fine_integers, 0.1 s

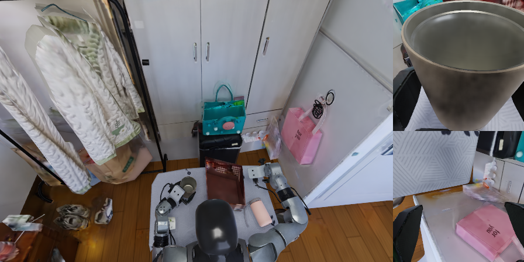R 370 -280 143, 45 -3 -89, 89 8 45, 81. L 312 91 128, 70 -67 -25, -71 -69 -12, 75. Camera -104 70 1063, 63 -3 -77, -6 -100 -1
36990,-28009,14331,18737,20069,4107,8095,31150,9126,12818,19988,-9536,16274,7541

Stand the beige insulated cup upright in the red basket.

37472,-25186,16035,19262,20095,5408,8172,31154,9107,12836,19996,-9527,16253,7176
